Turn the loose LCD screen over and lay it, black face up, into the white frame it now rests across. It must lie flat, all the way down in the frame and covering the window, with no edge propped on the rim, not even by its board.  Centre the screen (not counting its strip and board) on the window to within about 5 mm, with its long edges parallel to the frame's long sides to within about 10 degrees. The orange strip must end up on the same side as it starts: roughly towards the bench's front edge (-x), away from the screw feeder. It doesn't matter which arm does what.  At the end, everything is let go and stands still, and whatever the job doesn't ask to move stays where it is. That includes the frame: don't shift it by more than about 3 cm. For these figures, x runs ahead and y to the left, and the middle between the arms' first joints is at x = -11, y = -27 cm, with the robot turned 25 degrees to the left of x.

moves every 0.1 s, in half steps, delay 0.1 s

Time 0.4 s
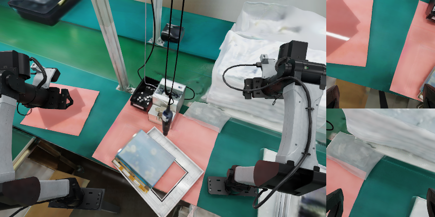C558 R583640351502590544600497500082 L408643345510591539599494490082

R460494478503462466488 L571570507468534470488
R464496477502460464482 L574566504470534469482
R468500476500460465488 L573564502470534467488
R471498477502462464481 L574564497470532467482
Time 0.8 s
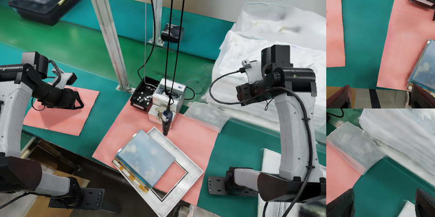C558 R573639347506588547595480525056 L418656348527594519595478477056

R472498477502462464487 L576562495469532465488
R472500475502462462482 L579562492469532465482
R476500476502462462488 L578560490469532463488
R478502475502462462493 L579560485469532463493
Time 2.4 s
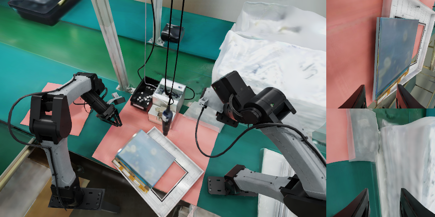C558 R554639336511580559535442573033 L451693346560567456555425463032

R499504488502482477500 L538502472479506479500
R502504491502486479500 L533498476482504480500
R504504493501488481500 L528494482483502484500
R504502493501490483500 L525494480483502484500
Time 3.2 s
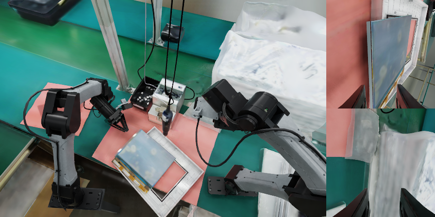C558 R550640334510578562515437577033 L458700342563556446544417465032

R507500496501496489500 L516486485485500490500
R510500497499498490500 L513482486487498491500
R510500497500500492500 L511482487486498494500
R510500497500500492500 L511482488486498494500
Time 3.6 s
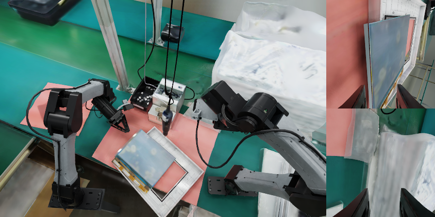C558 R550640334511578562513437577033 L459700342563555446543417465032

R510500499500500492500 L511482488486498494500
R510500499500500492500 L509484487486498494500
R508500500500500492500 L509484487486498494500
R508500500500500494500 L509484487486498494500
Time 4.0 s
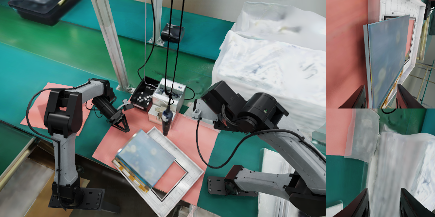C558 R550640334511578562512437577033 L459700342563555446543417465032

R508500500500500494500 L509484487486496494500
R508500500500500494500 L509484487486496494500
R508500500500500494500 L509484487486496494500
R508500500500500494500 L509484487486496494500
R508500498500502494500 L509484487486496494500
R508500498500502494500 L507488488486498496500
R508500498 L505492490489500497500
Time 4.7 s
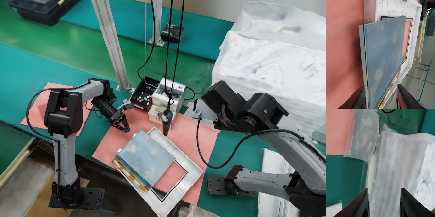C558 R550640334511578562511437577033 L460698341565552445541415468032

R506500498 L502494493494500500500
R506502498 L503494497
R506500498 L501494498
R504500499 L501494498
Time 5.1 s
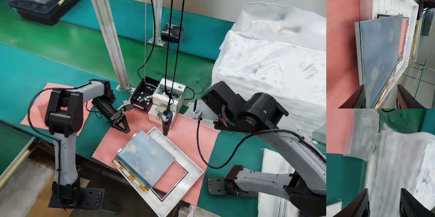C558 R551640334512577562511437577033 L460698341565550444541414471032

R504500499 L501494498
R504500499 L501494498
R504500499 L502494499
R504500499 L502496499
R504500499 L502496499
R504500499
hold
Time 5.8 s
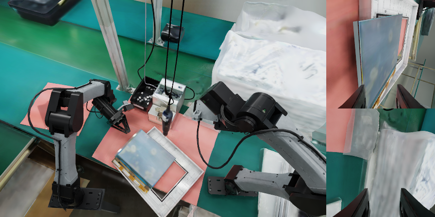C558 R551640334513577562511437577033 L460698340565550443541414471032

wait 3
L503510497500504500500
L506524492500506500500
L509540489502510499500
L512556484502512499500
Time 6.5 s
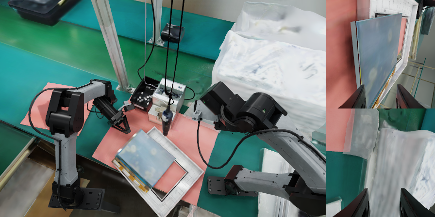C558 R551640333514577562511437577033 L461699339564550442541413471032

L509560487502510499500
L507558488502508499500
L507544488
L512534484
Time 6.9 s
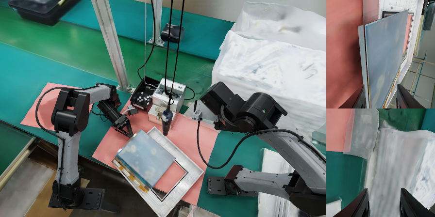C558 R551640333514577562511437577033 L463705337562549439539413470032

L519526480
L525518478
L522510483
L520502490
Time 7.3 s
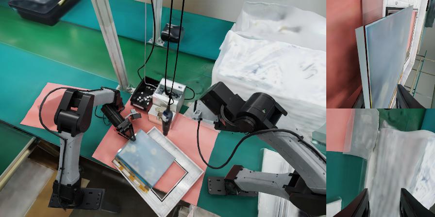C558 R551640333514577562511437577033 L466708333560549437539413470032

L513486501506496500495
L507472504508496498495
L506456505508496498491
L506448500506496498493
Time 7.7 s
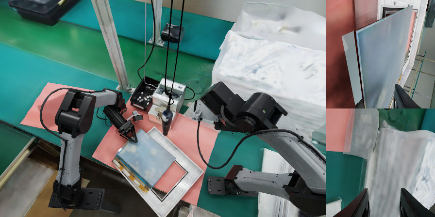C558 R551640333514577562511437577033 L468708332560549437539413469026

L509438495504496499490
L512430490502496499493
L513426488500498500490
L515426487498498501494
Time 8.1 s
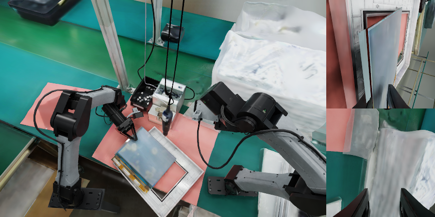C558 R551640333514577562511437577033 L469701332561550439538414467013

L515432487498496501489
L515438487498496501493
R493500498500492494500 L512454490
R488500495501484489500 L504476499504498505500
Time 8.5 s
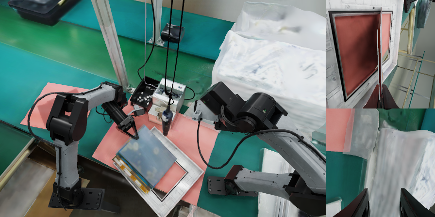C558 R551640333513577562511437577033 L472691329562548438537412469002

R476502490503474480500 L493462498508494512500
R471506487502466472500 L488438495514492519500
R471508487504466470500 L482414489520488525499
R474508491503470468500 L479404485522484527499
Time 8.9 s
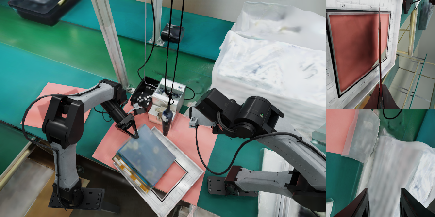C558 R546640331509575565495435576033 L472686329561553441542415467002

R477508494502474472500 L477414484519482530499
R473508493502472470500 L474420482520480532499
R470508490504470470500 L472422483520476534499
R473508491502474472500 L475434484518478528499
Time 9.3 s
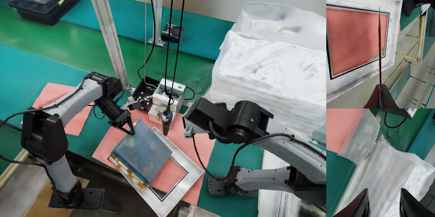C558 R540641329507573568473436572033 L469670326557568453555427460002

R470510490504472472500 L473428485523474529499
R465512487505470467500 L471428486527470530499
R474510489505476474500 L475446493524476524499
R468510489504474472500 L474444495528472523499
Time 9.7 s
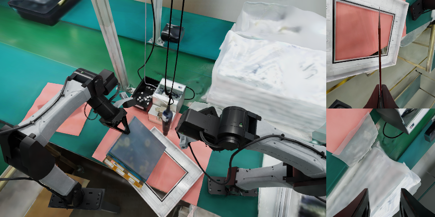C558 R534642327504572570458438566033 L467660322552578465566437459002

R465510487506472469500 L471446500530468525499
R451510481508464464500 L470444504536464525499
R446510478510462462500 L469438507542460523499
R444508479512462461500 L470442517546456522499
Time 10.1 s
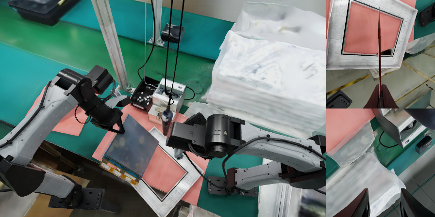C558 R525644323502569572437445555033 L463650319545588483578452460002

R444504481512462463500 L471448529546454522499
R441500482515462465500 L475452543547452520499
R437496483515464465500 L478454554551450517499
R433496484517464464500 L485454563553450512499
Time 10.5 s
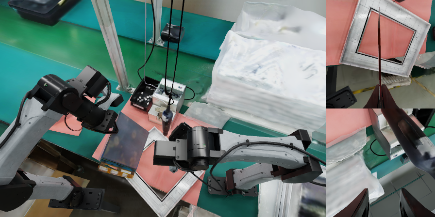C558 R516647318499566575419455538033 L459644317534594504589469467002

R430498487519464463500 L491450571557448509499
R428500489518464461500 L503450582559446504499
R425498493520464461500 L513450588561446503499
R422498496522466460500 L521452594563446501499
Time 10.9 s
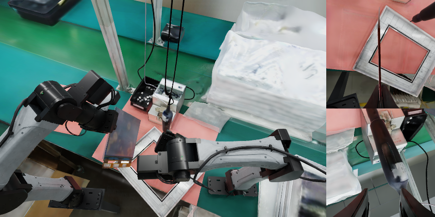C558 R506648316496561579408466522033 L459642320524594522595481476002

R418500497524466460500 L526454597564444498499
R415500502526468459500 L533460599566444498499
R416500504526470459500 L536462596563446496499
R440498507520476467500 L526464584554454493499
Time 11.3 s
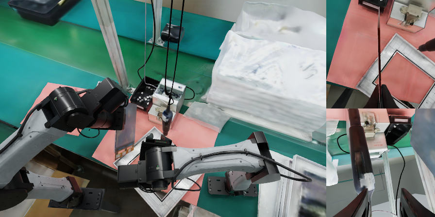C558 R492650314493555583402482504033 L463640326513589544599491489002

R448496509519480472500 L520468575550458492499
R457494510519484474500 L516466568548462492499
R453496509519486474500 L517470560546466493499
R459502510518488474500 L518474555542468494499
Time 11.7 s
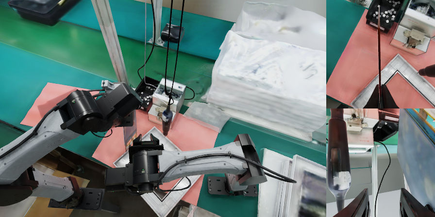C558 R483650315492549587400495493033 L466640332504581558600494502002

R467500509515490479500 L513472552540472493499
R476496509513490482500 L510472549538474493499
R476494509512492484500 L507470546535478492499
R476498509512494484500 L506472542533478492499
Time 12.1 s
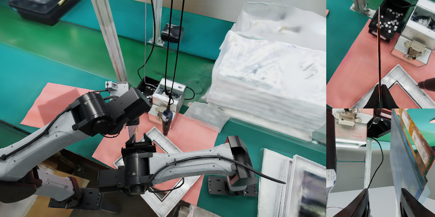C558 R479651315491545589401501489033 L468640334499577564600494508002

R476500509512494484500 L508474541533480492499
R478502511512494484500 L509474539534480494499
R484500511508496485500 L507474538531482493499
R488498510507498490500 L506474536527484494499
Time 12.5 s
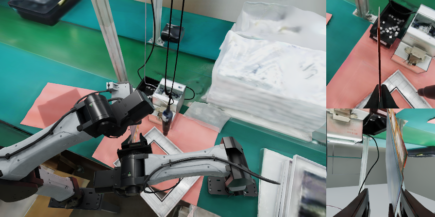C558 R476651315490543590401505487033 L469640335497574567599494511002

R494498508505498490500 L502472535527486492499
R496498507505498490500 L503472532525486493499
R498500509505500490500 L503472532525486493499
R498498509506500492500 L503472530525488493499
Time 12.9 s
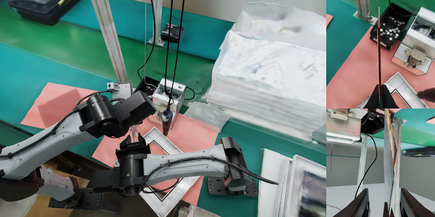C558 R475651315490543590401506486033 L469640336496573568599494512002

R498500509506500492500 L503472530525488493499
R498500509506500492500 L503472530523488493499
R498500509506500492500 L503472530523488493499
R498500509505500490500 L503472530523488493499
R498500509505500490500 L501472531523488493499
R500500506504500493500 L501470531523488493499
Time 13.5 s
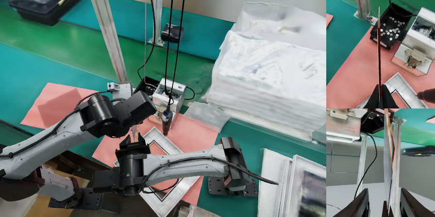C558 R475651316490542590401507486033 L469640336496573568599494513002

R501498504504500493500 L502472529523490493499
R502498506504500493500 L501474527521490494499
R502498506504500493500 L501474525521490494499
R502498506504500493500 L499476525520490496499
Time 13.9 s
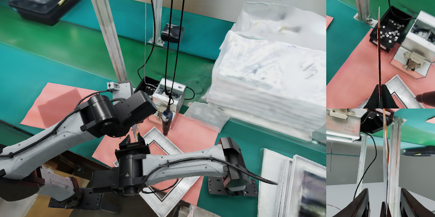C558 R475651316490542590401507486033 L469640337496572569599493514002

R501500504504500493500 L498476523520492496499
R502500506504500493500 L500476523520492496499
R501500504502500493500 L500476523519492494499
R501500504502500493500 L500476523519492494499
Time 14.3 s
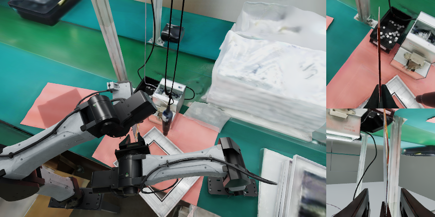C558 R475651316490542590401507486033 L469640337495572570599493514002

L500476523519492494499
R501500504502500493500 L500478523518492497499
L498478523518492497499
L497480520516492497499
L499482519516492497499
